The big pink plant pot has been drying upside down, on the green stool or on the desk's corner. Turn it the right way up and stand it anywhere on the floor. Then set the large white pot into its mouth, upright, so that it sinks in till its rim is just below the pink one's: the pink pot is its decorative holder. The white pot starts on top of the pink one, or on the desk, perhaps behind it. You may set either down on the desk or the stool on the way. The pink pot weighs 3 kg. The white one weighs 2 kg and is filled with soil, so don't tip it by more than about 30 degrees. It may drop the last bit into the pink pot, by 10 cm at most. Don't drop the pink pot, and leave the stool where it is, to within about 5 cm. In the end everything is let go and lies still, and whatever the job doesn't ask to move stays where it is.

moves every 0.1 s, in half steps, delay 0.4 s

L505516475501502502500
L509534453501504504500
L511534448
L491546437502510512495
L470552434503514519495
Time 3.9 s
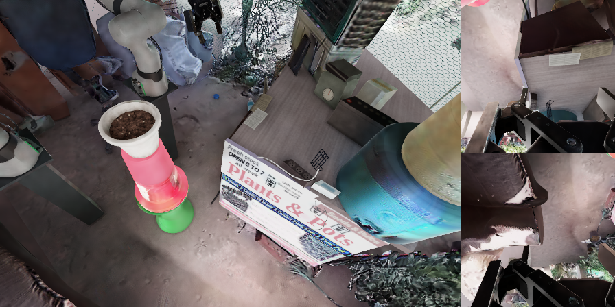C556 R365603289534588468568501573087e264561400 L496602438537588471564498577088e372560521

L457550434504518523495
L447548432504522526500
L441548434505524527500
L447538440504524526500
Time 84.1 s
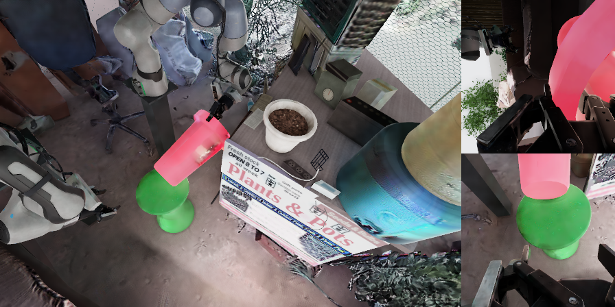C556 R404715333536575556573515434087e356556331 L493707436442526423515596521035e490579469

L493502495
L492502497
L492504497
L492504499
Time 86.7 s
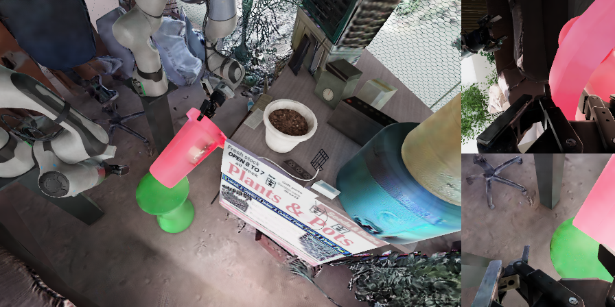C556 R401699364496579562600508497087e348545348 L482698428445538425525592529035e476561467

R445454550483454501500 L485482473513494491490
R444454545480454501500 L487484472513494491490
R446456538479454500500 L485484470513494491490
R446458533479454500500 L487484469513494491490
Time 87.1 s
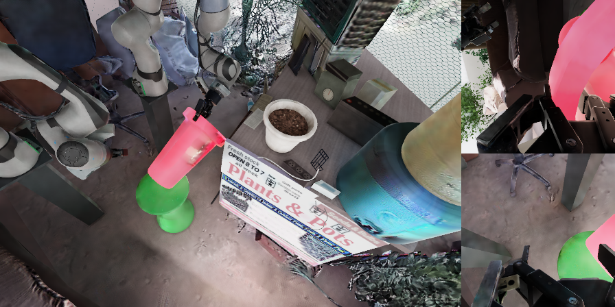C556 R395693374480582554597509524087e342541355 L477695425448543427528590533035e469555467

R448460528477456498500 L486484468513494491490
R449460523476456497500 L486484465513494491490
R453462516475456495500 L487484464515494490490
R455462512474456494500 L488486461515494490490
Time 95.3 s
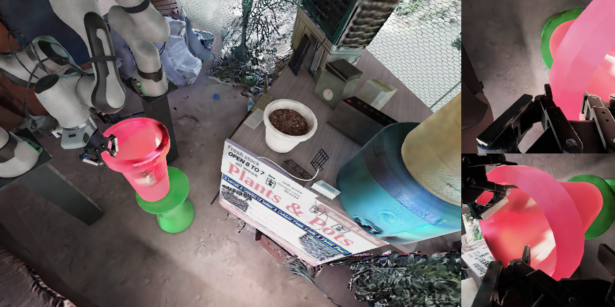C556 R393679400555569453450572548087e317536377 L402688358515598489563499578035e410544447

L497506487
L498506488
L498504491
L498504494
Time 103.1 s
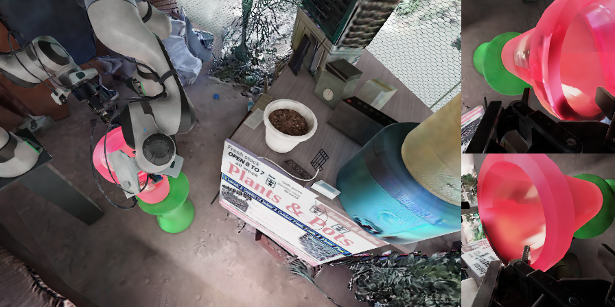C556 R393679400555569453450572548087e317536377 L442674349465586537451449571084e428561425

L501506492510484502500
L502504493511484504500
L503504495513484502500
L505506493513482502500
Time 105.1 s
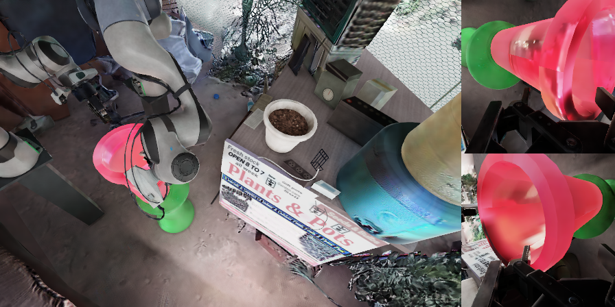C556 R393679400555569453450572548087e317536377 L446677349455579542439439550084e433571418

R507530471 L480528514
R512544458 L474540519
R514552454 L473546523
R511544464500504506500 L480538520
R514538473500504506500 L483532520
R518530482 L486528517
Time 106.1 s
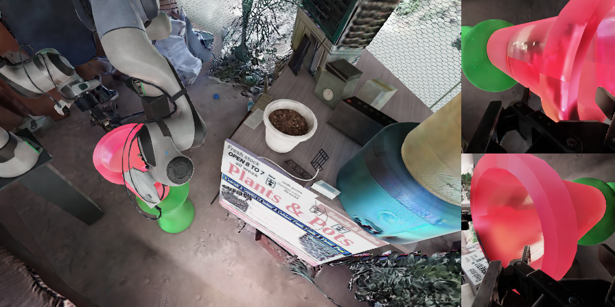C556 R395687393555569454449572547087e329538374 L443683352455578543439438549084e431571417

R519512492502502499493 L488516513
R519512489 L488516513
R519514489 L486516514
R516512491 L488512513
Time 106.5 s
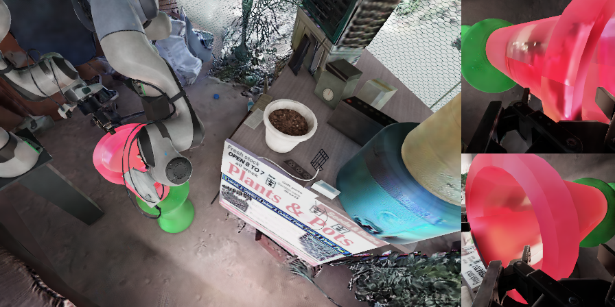C556 R397690392555569454449572547084e335540373 L442686353455578543439438549084e430571417

R513508494501502502460 L491508511494502502460
R510504497501502502460 L492506509494502502460
R512500498500502500460 L494504508494502502460
R512498498500502500460 L494502508494504502460
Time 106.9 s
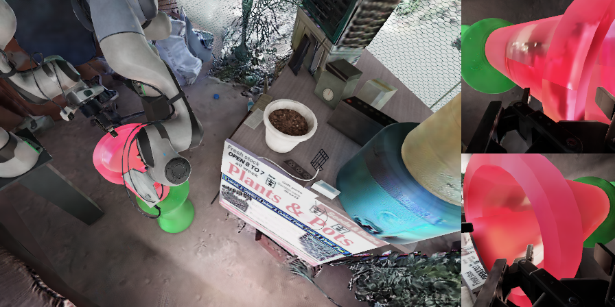C556 R398692390556569454449572547080e338541372 L441688354455578543438438548084e430571417

R506500500501502502460 L495502507496504501460
R506500500501502502460 L495502507496504501460
R506500500501502502460 L495502507496502501460
R506500500 L495502507
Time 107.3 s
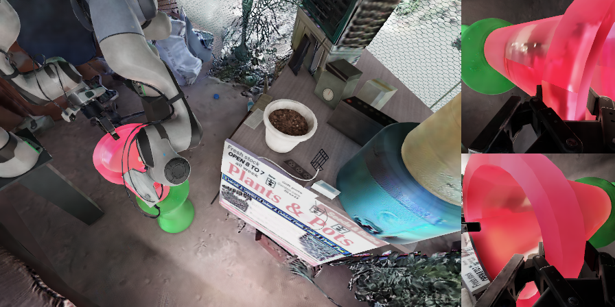C556 R399692390555569453450572547053e340541371 L440688354455578543438438548055e430571417

R506500500 L495502507
R506500500 L495502507
R506500500 L495502507
R506500500 L495502507
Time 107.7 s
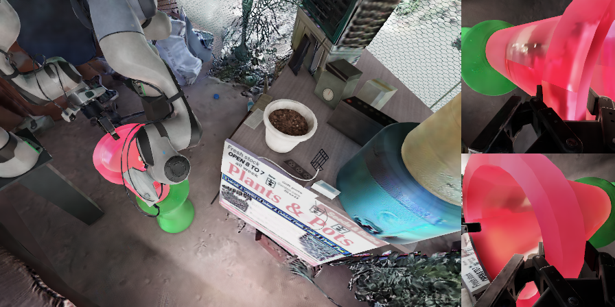C556 R399692390555569453450572548053e340541371 L440688355455579542439439550054e430570418

R506500500 L495502507
R506500500 L495502507
R506500500 L495502507
R506500500 L495502507
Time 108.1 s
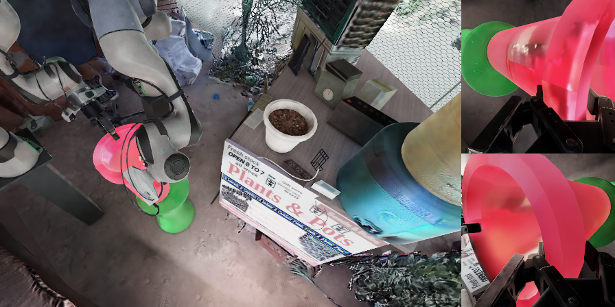C556 R399692390555569454450572548053e341541371 L440688355456580541439440551054e429569419

R506500500 L495502507
R506500500 L495502507
R506500500 L495502507
R506500500 L495502507
R506500500 L495502507
R506500500 L495502507
R506500500 L495502507
R506500500 L495502507
R506494500 L495498507
R504490502500500503490 L495494507504500505490
R504484502 L495492507504500505490
R504478502501500504490 L494488508505500506490
R504474502502500506490 L494484508505500506490
R504468502 L494482508505500509490
R504462502498498504490 L492478506505500509490
R503456500497496503490 L492474506506500510490
R503450500 L492472506506500510490
R503446500496494498490 L492468506508500512490
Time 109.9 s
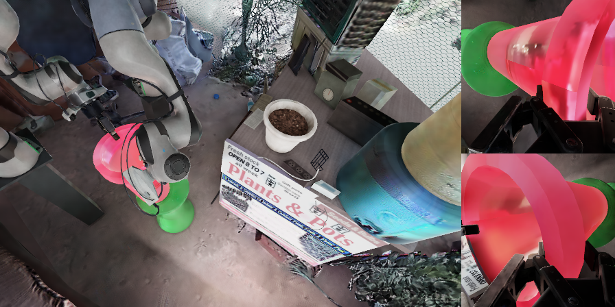C556 R399692390553572454449570550052e340541370 L440688355456580541439440551054e429569419

R504440499495494497490 L492464506508500512490
R507436496493494495490 L495462504508500512490
R509430492491494492490 L496458501506500510490
R512428487491494489490 L499452496505500512490
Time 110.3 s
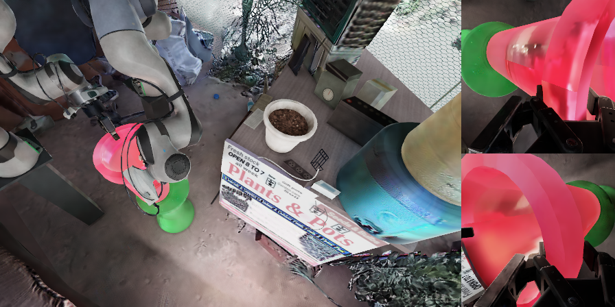C556 R398692390548576455446566552051e338540370 L440688355455579541440439551054e430569419

R514424483490494488490 L501448492503498510490
R517422480490494488490 L501444489503498510490
R522424479488494486490 L504444486502498509490
R525428476487496482490 L506444482501498507490
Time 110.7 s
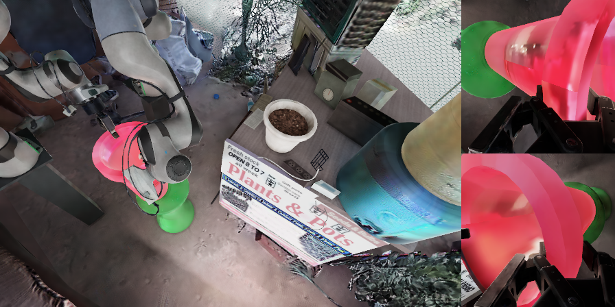C556 R397692392544579458442561554050e334539371 L439689357453577543442436550054e430570418

R527430477486496480490 L509442479
R529432475486496480490 L509444479
R530432477486496480490 L509442479
R530432477487496479490 L509444479
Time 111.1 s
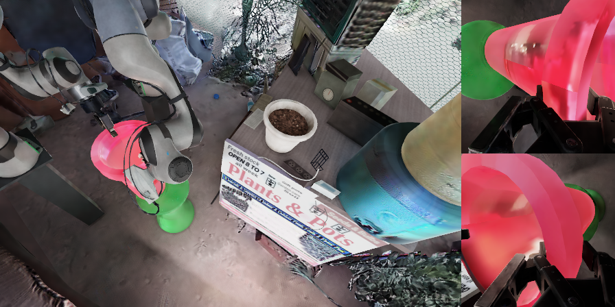C556 R395690393542581459440559554050e330538372 L438689358451575544443434549054e431570418

R528436481489496481490 L507448484
R528440489492496481490 L504458489
R527448498494498481490 L500472497
R526456506497498484490 L498488501
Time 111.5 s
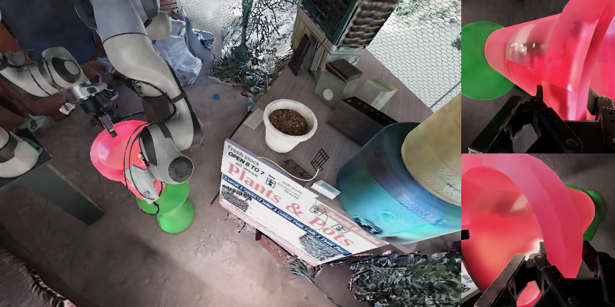C556 R395689392542581458440559553050e328537372 L438688357451575544444434550054e431570418

R526464509498498486490 L498500504
R528468511500498487490 L498506504
R528472511501498489490 L497508503
R526474506499498490490 L496510501
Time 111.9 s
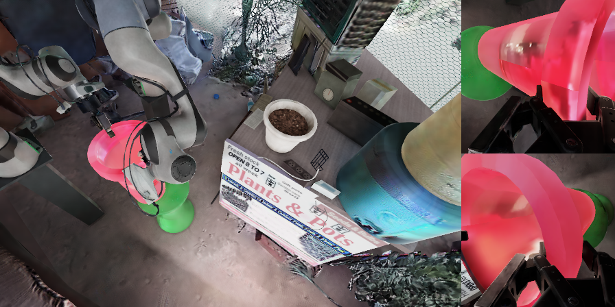C556 R395686389544578455441563550050e322537374 L439681355449574544445433550055e432570418

R525478505499500490490 L493510498
R523480502499500493490 L493512495
R521482500499500493490 L492512497
R520486499 L493512498
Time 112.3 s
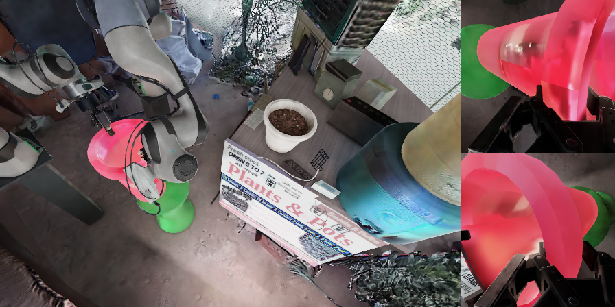C556 R396684390546577455442564550051e320536374 L440680356449573545445432549055e432570419

R517488499 L494512500
R515492495 L494510502
R512494495 L493510504
R513494494 L494508502
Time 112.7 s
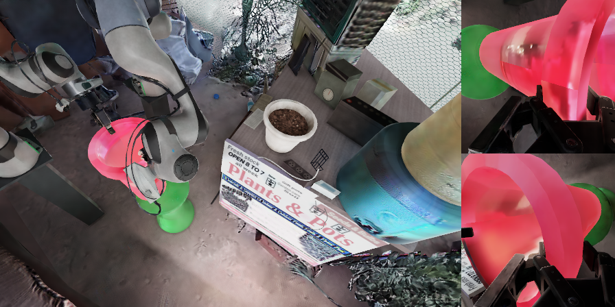C556 R397683391548576456444565551052e318536375 L440680356448573544445432549055e432570419

R513494494 L494504505
R512494492 L497502505
R512494492 L495500507
R512494492 L495500507
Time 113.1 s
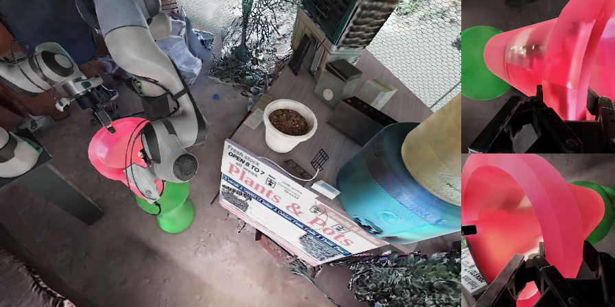C556 R397682391549576456444565551052e318536375 L440681355449574543444433549054e432570419

R512494492 L495500507
R512494492 L495498507
R512494492 L495498507
R512494492 L495498507
R512494492 L495498507
R512494492 L495498507
R490494513 L474498528
R468494533 L451498547
R466494534 L449496548
R452494546 L436494560
R445492550494498500490 L431490567
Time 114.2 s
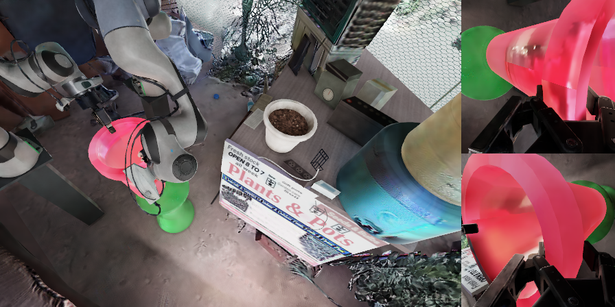C556 R397682391549576456445565551052e317536375 L439682355449575543444433549054e432569419

R445492544494498500490 L434486564
R441492548494498500490 L429484568
R439492549493498498490 L428482569
R444492545493500498490 L433482563
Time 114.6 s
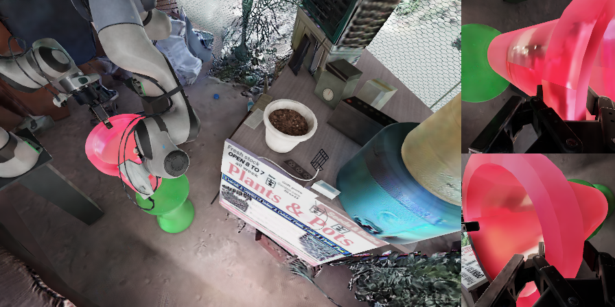C556 R392683398549576457444565552053e316536376 L433684361450574544444433549054e429565421

R442492546494500500490 L430482565
R439496549493502501490 L428484567
R444498542494502502490 L431484561
R441504545494504502490 L427488562
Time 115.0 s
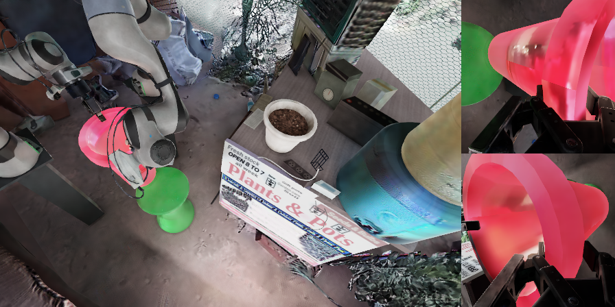C556 R382682407550576458444565551053e312536378 L424684370450574545444433549054e425559427

R437514546494506505490 L424492565
R439522539494508508490 L427494559
R436536539492508512490 L426502561
R436548539490508513490 L426510561
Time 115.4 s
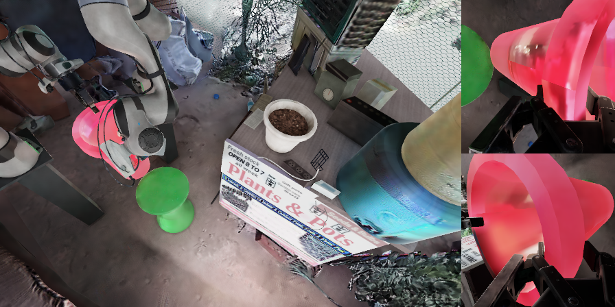C556 R373681417553574459445567550054e309537379 L415684379451574545444433549053e422553433

R442554531489508512490 L433512554
R444570530489506512490 L436526554
R447582527489506512490 L438536550
R452584517489506512490 L444536542
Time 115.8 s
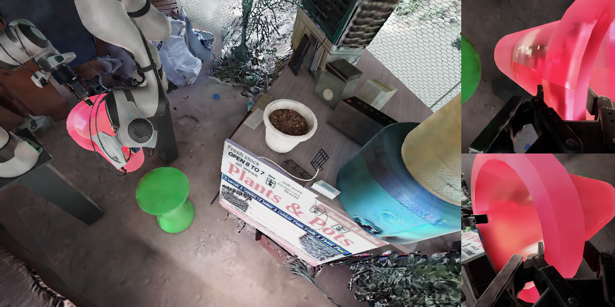C556 R364681426554574460446567551054e316538381 L405686388451575545444433549053e419549438

R454596511486506512490 L447546537
R454606505485504513490 L448554531
R456608495483504511490 L451554523500500506490
R457618489483504511490 L452564517500500506490
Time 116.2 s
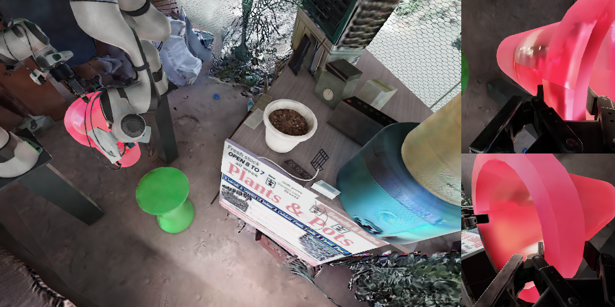C556 R356686435554575461447566553054e333543387 L397692397451575545443434549052e417548439

R457626484483504511490 L452570515501500507490
R459622477482502513490 L455566509501500507490e494542447
R457628474482502513490 L456570506501500507490e495550444
R454632471481500511490 L454572505501498507490
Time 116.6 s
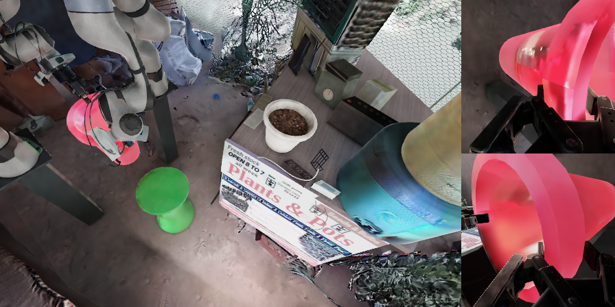C556 R352694442554575461447566554054e343552397 L392701403452576544442435549052e414550437

R455626465479500513490 L456566501501498510490
R451632461478500511490 L455570499501498510490
R449636459478500511490 L452574499501496510490
R448632455478498511490 L454568495501496510490
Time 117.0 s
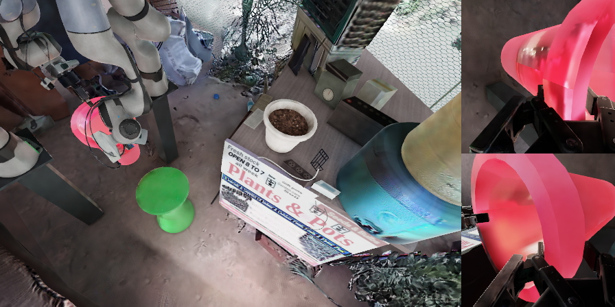C556 R349706448553576462448564556054e349562407 L388713408453576544442435550052e412556430

R446636452478498511490 L452574493501496510490
R444640450478498511490 L451578492501494510490
R445634445478498511490 L453572488501494510490
R445640442478496511490 L453576488501494510490
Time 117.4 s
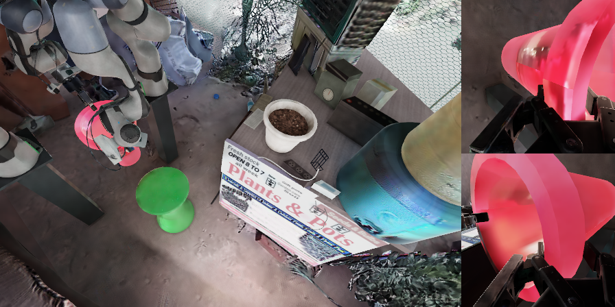C556 R346717453552576462448564556054e351572416 L385725413453576545443435551052e410564423

R451616434478496511490 L460552481501492510490
R450622432476496512490 L461558478501492510490
R450618429476494512490e493600538 L462554477501492510490
R447630429475494511490e487610540 L461566478499490508490
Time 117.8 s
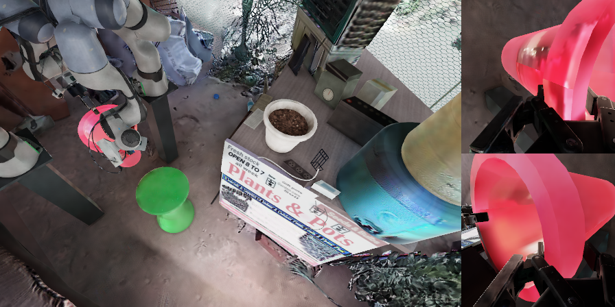C556 R343729457552576462448564557054e350583423 L381737417454576546443435551052e408573416

R451614424477492509490 L464548476499490508490
R448626423477492509490 L462560474499490508490
R451606418476492512490 L467540470499490508490
R456596414476492512490 L470530465501488510490
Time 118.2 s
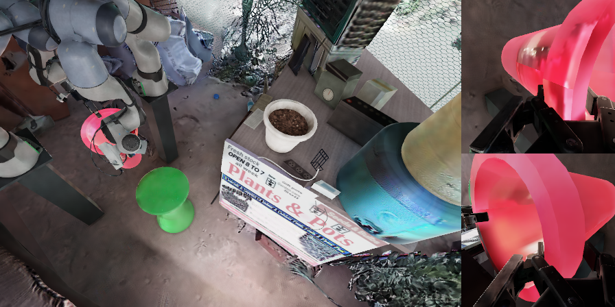C556 R341738460551576461449564558054e349592428 L379746419454576546444435552052e407582411

R456608414476492512490 L470544465499488508490
R454628413475492511490 L470562465499488508490
R456618411475490511490 L472552464499488508490e527560479
R456604409475490511490 L473538462499486508490e528546484
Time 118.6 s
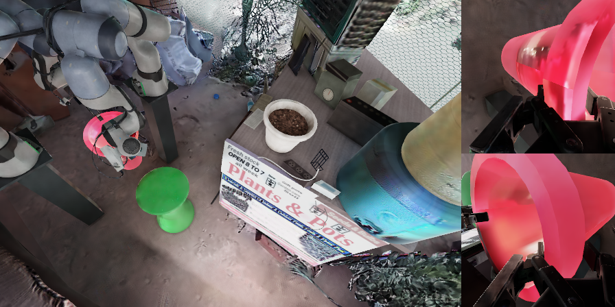C556 R339747462551576461449564558054e346599431 L377755421455576547444435552052e406590408

R456588406475490511490 L473522460499486508490
R458600404475490511490 L475534458499486508490
R459620403475490511490 L478554459499486508490
R460614400477490509490 L479548457499486508490
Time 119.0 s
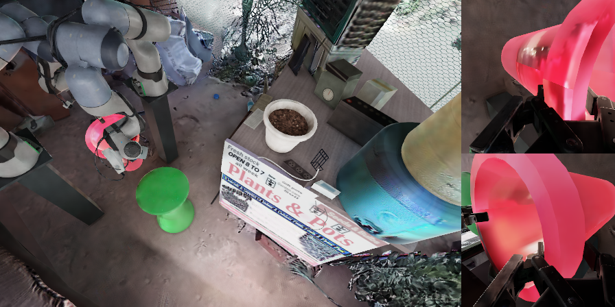C556 R339754463551577461450563559054e346605433 L377762422455576547445435552052e405597406

R460604400477490509490 L479536457499486508490
R458588399475488511490 L478522456499486508490
R460602397475490511490e478580508 L480534454499486508490
R460592397475490511490e478570508 L480524454499486508490
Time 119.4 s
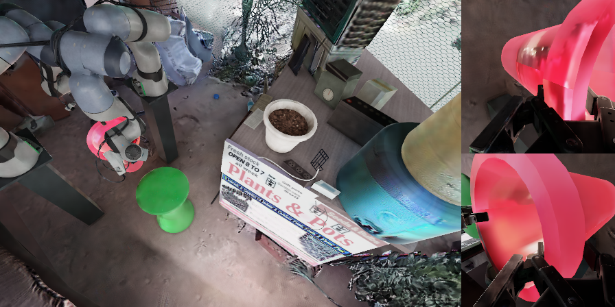C556 R338760464551577461450563559054e345610434 L376768423455576547445435552052e405603405

R460614397475488511490 L480546454499486508490
R459604396475490511490 L480536454499486508490
R459594393474490509490 L480524452499486508490
R460584392474492509490 L481514450498486507490
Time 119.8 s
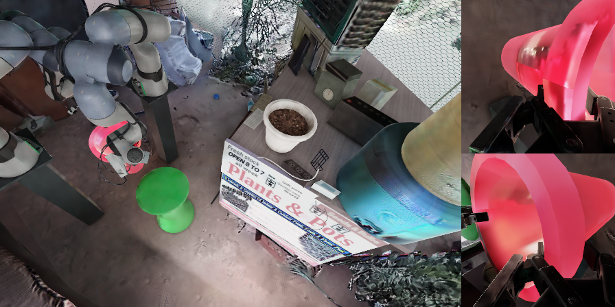C556 R338765464551577461450563559055e343616435 L376774423455576548445435552052e405609404

R460588392474492509490 L481518450498486507490
R460580392474490509490e474560504 L481510450498486507490
R459592390474490509490e467568504 L481522450498486507490
R459586390472490511490 L481516450499486508490
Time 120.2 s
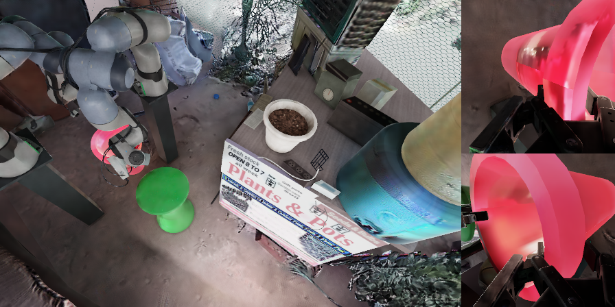C556 R338771465551577462449563559055e341620436 L376780423455575548445434552052e405615404

R459580390472490511490 L481510450499486508490
R461582389472490511490 L481512447499486508490
R459576388472492511490 L483506446497486508490
R461582386472492511490e470558502 L483510446497486508490
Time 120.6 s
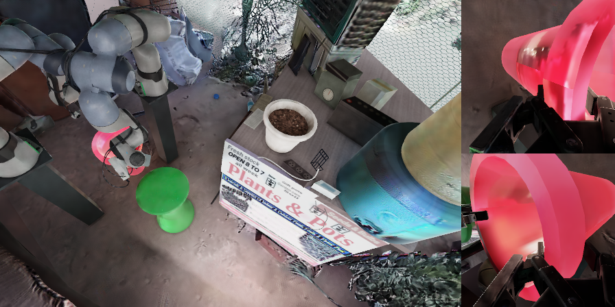C556 R338774465551577462450563559055e339622436 L376783424455576547445435552052e405618404

R461578386472490511490e469554503 L483506446498486507490
R461574386474490509490 L483502446498486507490
R461578386474490509490 L484508448498486507490
R461574386474490509490 L486504446498486507490
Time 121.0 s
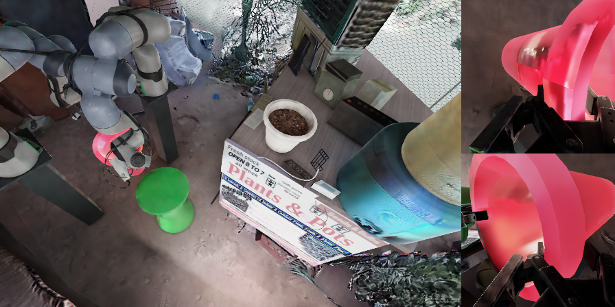C556 R338777466551577462449563559055e337624437 L375785424455575547445434552052e405621404

R462572385474492509490 L487502445498486507490
R464580384474492509490 L487508445498486507490
R465578382474492509490e469554500 L489504444498486507490
R465576382474492509490e467552502 L489502444498486507490
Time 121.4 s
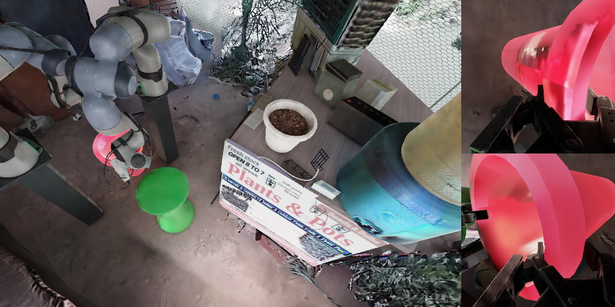C556 R338778466551577462449563559055e335625437 L375787424454575547445434552052e405623404

R464572384474492509490 L490498445500486506490
R464574384474490509490 L490502448500486506490
R465578385474490509490 L491506447500486506490
R467576384474492509490 L491504447500486506490
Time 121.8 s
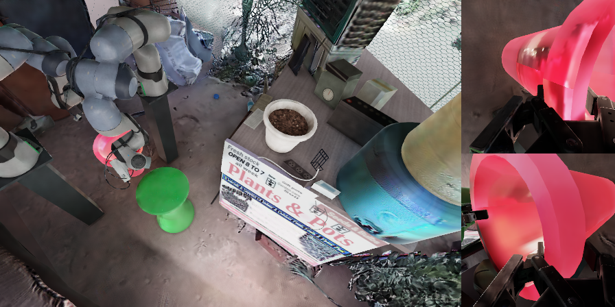C556 R338780466551577462449563559055e334626438 L374789424454575547446434552052e405624404

R465576382474492509490 L493502446500486506490
R467572381474492509490e470550499 L492498444500486506490
R467570381474492509490e470548499 L493496443500486506490
R467572381474492509490 L493500443500486506490
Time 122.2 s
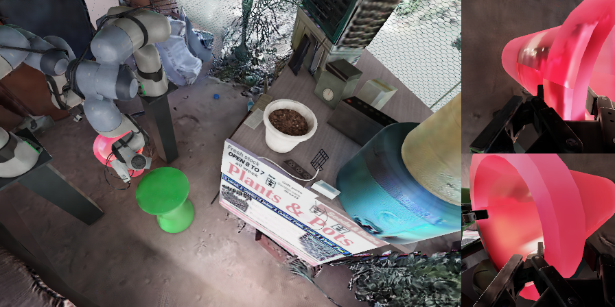C556 R337781466551577462449562559055e332627438 L374790424454575547446434552052e405626405

R467576381474490509490 L493502446500486506490
R468574383474492509490 L494502447500488506490
R468572383474492509490 L496500446500488506490
R470576381474492509490e472556495 L497504444500488506490
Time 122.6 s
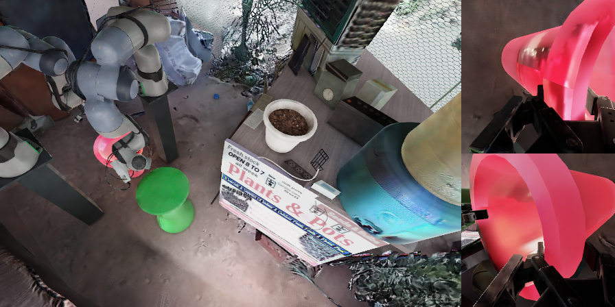C556 R337782466551577462449563559055e330628439 L374791424454575547446434552052e405627405

R471574380472492508490e471554496 L497500444498488504490
R471574380472490508490 L497500444498488504490
R471570380472490508490 L497496444498486504490
R471570380475490508490 L500496445498486504490
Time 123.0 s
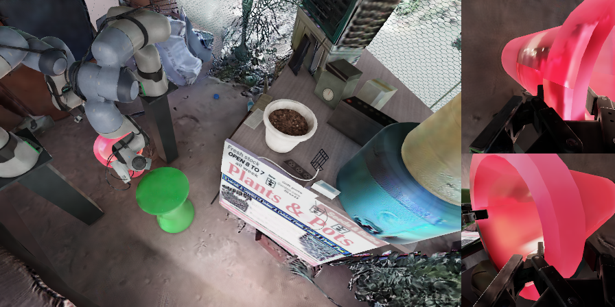C556 R337783466550578462449562559055e329628439 L374792424453575547446434552052e405628405

R473568379475492508490 L502494443498486504490
R476568379475492508490 L502494443498486504490
R476568379475492508490e475548495 L502494443498486504490
R476568379475492508490e473546496 L502494443498486504490e517498496
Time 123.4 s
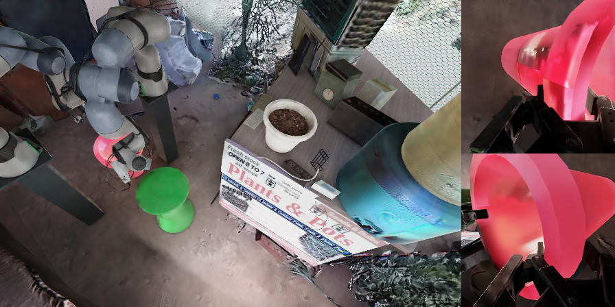C556 R337784466550577462449563559055e327628439 L373793424453575547446434552052e405629405

R474568380475492508490 L502494443498486504490e516498497
R474572380475492508490 L502498443500486503490
R476570379475492508490 L502498443500488503490
R476570379475492508490 L503496442498488504490
R478570379475492508490 L504496444498486504490
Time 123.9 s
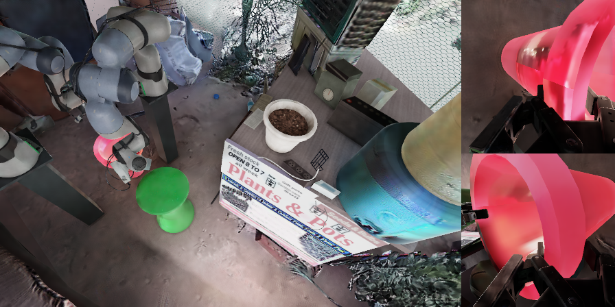C556 R337784466551577462449563559055e326629439 L373793424453575547446434552052e405629405

R478570379475492508490 L506494442500486503490
R478570379474492506490e475548495 L506494442500486503490
R480570378474492506490e472548495 L506494442500486503490
R478568379474492506490 L506494442500486503490
